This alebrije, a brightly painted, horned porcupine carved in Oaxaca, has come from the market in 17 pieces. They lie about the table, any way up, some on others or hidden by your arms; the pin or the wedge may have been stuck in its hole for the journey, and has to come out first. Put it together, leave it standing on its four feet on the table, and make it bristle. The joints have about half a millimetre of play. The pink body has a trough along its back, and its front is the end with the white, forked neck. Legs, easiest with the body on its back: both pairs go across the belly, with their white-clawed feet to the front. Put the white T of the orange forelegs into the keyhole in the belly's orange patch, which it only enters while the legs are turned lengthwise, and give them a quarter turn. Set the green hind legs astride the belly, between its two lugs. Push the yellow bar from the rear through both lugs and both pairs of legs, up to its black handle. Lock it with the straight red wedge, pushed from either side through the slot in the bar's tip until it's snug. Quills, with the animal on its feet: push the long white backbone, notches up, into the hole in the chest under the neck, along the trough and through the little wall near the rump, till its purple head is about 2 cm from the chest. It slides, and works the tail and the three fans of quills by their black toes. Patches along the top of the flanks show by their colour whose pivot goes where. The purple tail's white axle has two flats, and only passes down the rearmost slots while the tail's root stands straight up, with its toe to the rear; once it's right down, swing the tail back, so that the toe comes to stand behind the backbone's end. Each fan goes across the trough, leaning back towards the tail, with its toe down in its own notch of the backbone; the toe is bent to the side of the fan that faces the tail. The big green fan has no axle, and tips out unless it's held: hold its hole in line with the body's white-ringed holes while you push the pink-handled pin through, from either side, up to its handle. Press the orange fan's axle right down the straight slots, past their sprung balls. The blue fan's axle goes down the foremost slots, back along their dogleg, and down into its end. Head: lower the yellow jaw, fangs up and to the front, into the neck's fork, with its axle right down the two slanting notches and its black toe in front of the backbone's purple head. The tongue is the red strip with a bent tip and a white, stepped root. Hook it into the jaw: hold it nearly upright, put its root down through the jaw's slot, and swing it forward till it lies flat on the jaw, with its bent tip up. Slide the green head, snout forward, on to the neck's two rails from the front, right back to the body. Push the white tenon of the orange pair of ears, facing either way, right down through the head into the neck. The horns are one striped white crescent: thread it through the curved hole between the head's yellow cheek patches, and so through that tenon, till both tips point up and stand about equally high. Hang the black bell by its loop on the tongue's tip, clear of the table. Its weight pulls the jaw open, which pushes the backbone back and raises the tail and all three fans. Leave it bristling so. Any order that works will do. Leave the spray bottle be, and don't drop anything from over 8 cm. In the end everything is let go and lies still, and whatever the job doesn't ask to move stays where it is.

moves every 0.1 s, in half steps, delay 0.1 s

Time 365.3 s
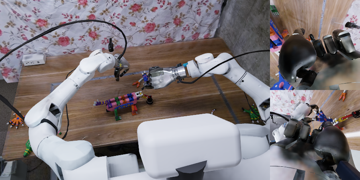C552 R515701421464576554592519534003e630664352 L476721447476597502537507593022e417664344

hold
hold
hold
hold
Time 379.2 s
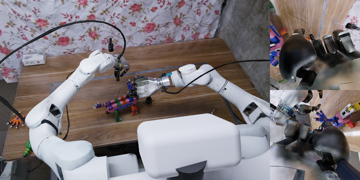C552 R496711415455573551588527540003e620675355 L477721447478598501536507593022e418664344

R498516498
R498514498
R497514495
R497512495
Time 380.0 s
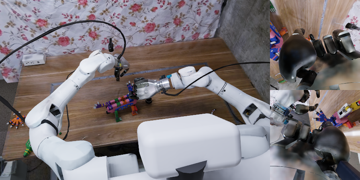C552 R496714415455573551588527540003e620676354 L477721447478598501536507593022e418664344

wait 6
R498498498
R494496497
R493490495500498502500
R493486493
R496482497
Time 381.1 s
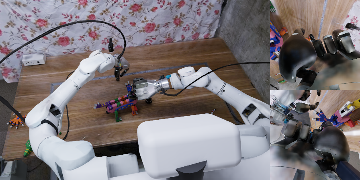C552 R495713414454573550587528540003e620676354 L477721447478598501536507593022e418664344

R500480502
R503476505
R505478505
R507478507
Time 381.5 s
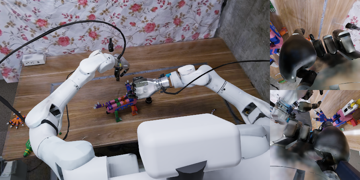C552 R495710414453573550587528541003e620676355 L477721447478598501536507593022e418664344

R509480507501502496500
R507482507
R505484505
R504490503
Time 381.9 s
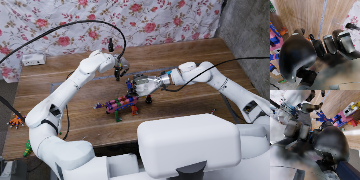C552 R496707414454574550587527540003e620674356 L477721447478598501536507593022e418664344

R504496503
R503498505
R503498505
R504498503
R504498503
R504498503
R504498503
R504498503
hold
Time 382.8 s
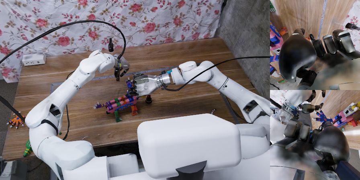C552 R496706414454574550587527540003e620674356 L477721447478598501536507593022e418664344

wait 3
R498500498
R495500495500498502500
R495504495
R496508497
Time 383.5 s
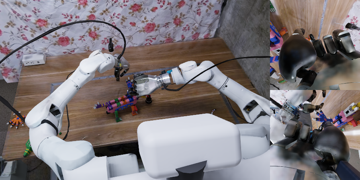C552 R496706414454573550587527541003e620674356 L477721447478598501536507593022e418664344

R498514500
R500516500
R502512500
R500514498
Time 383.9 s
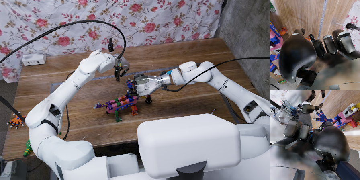C552 R496707415454573550587527541003e620674356 L477721447478598501536507593022e418664344

R500516498
R500516498
R498516498
R498518498
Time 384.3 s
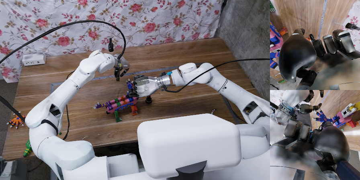C552 R496709415454573550587527541003e620675355 L477721447478598501536507593022e418664344

R499516496
R499516496
R498516498
R497516495
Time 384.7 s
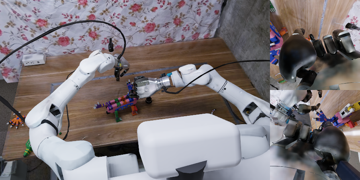C552 R496712415454573550587527541003e620675355 L477721447478598501536507593022e418664344

R497514495
R497512495
R497510495
R497506495
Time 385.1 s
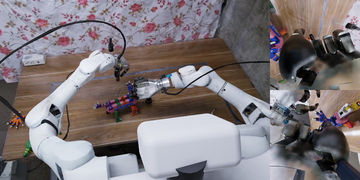C552 R497714415454573550587527541003e620676354 L477721447478598501536507593022e418664344

R496504497
R496502497
hold
hold
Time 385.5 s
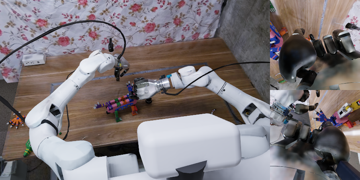C552 R496714415454573550587527541003e620676354 L477721447478598501536507593022e418664344

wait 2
R497498495
R495496495
R493490495
R493486495500498502500
R496482499
R500480502
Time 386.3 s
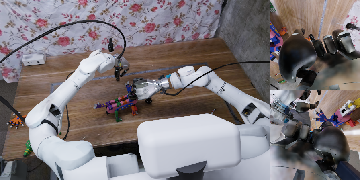C552 R495713414453573549587528541003e619676355 L477721447478598501536507593022e418664344

R504478503
R506478503502502498500
R507480507
R507480505
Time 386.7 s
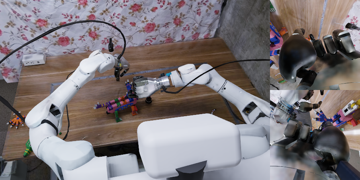C552 R495709414453573549587528541003e620675355 L477721447478598501536507593022e418664344

R507482507
R505486507500502498500
R503492505
R502494502
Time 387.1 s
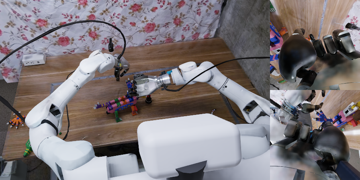C552 R496707414454573550587527541003e620674356 L477721447478598501536507593022e418664344

hold
R502498502
R502498502
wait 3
R498498500
R494500497
R495502495500498502500
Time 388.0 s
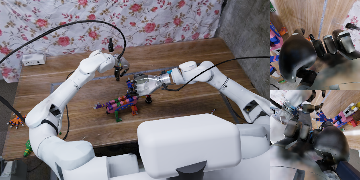C552 R496706414454573550587527540003e620674356 L477721447478598501536507593022e418664344

R497504495
R502512500
R506516503500500498500
R504514503
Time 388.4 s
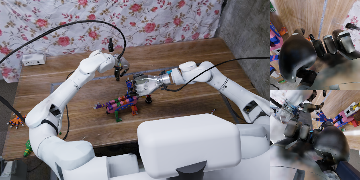C552 R496707414453573550587527541003e620674356 L477721447478598501536507593022e418664344

R502514500
R502516500
R500514498
R500516498
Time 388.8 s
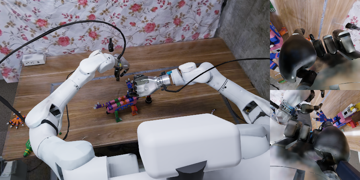C552 R496709415454573551587527541003e620674356 L477721447478598501536507593022e418664344

R500518498
R500516498
R501516496
R499518496
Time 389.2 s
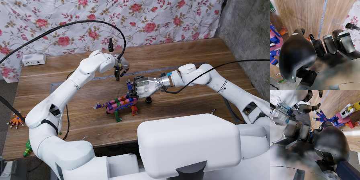C552 R496711415454573551587527541003e620675355 L477721447478598501536507593022e418664344

R499516496
R498514498
R498512498
R498510498
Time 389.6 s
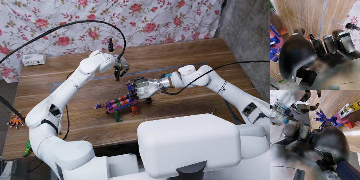C552 R496713415454573551587527541003e620676355 L477721447478598501536507593022e418664344

R499506496
R498504498
R498504498
R499504496
R499502496
R498502498
hold
R498502498
R498502498
R498502498
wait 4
R498498498
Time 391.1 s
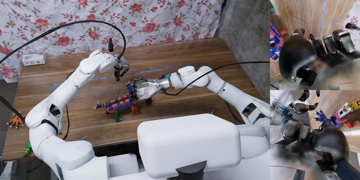C552 R496714415454573550587527541003e620676355 L477721447478598501536507593022e418664344

R494496497
R493490495500498502500
R493486495
R496482497
R500480500
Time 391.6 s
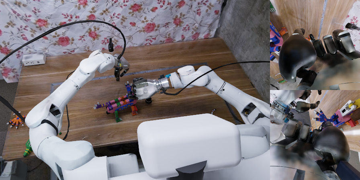C552 R495713414453573549587528542003e619676355 L477721447478598501536507593022e418664344

R503478505
R505480505
R509480507
R509480507500502498500
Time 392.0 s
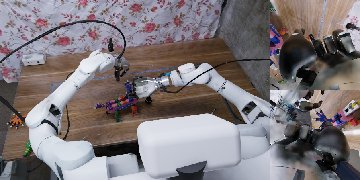C552 R495709414452573549586528542003e619675356 L477721447478598501536507593022e418664344

R509484507
R507486505
R505492505
R503496505
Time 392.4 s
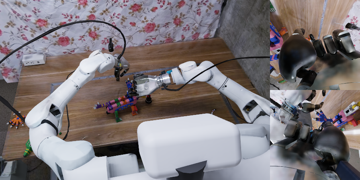C552 R496706414453573549587528542003e620674356 L477721447478598501536507593022e418664344

R503498505
R504498503
R504498503
R504498503
R504500503
R504500503
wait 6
R498498500
R494496497
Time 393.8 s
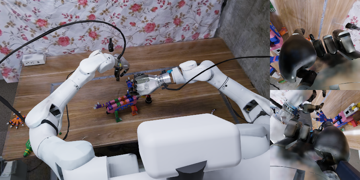C552 R496706415453573549587527541003e620673356 L477721447478598501536507593022e418664344

R491494495
R487490492499496504500
R491490493
R494492497
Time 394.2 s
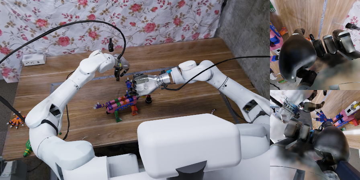C552 R495705414452573549586528542003e620674357 L477721447478598501536507593022e418664344

R496494499
R496494499
R496496499
R496498499
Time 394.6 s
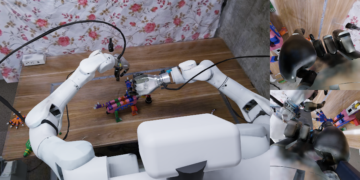C552 R495704413452573549586528542003e619673357 L477721447478598501536507593022e418664344

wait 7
R502504500
R506506503
R508510503500502498500
R509514505
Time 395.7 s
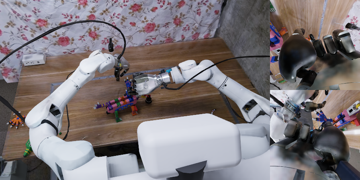C552 R495705414452573549586528542003e619674357 L477721447478598501536507593022e418664344

R508514503
R508514503500502498500
R510516504
R508514503
